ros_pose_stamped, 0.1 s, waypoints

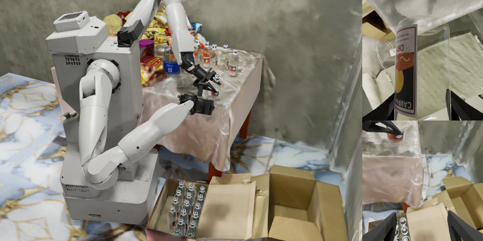R 505 -179 871, 39 76 -52, 91 -39 12, 58. L 546 76 841, 79 -11 -60, 40 84 37, 53. Camera 525 -1473 1678, -9 82 -56, 99 11 0
right_pose: {position: {x: 0.5047, y: -0.1786, z: 0.8713}, orientation: {x: -0.711, y: -0.506, z: -0.434, w: 0.225}}
right_gripper: {position: 0.0577}
left_pose: {position: {x: 0.5456, y: 0.0758, z: 0.8413}, orientation: {x: 0.276, y: 0.851, z: 0.076, w: 0.440}}
left_gripper: {position: 0.0529}

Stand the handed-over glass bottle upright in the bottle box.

right_pose: {position: {x: 0.5154, y: -0.1644, z: 0.9167}, orientation: {x: -0.674, y: -0.566, z: -0.407, w: 0.245}}
right_gripper: {position: 0.0584}
left_pose: {position: {x: 0.5482, y: 0.0414, z: 0.8470}, orientation: {x: 0.333, y: 0.832, z: 0.065, w: 0.439}}
left_gripper: {position: 0.0124}
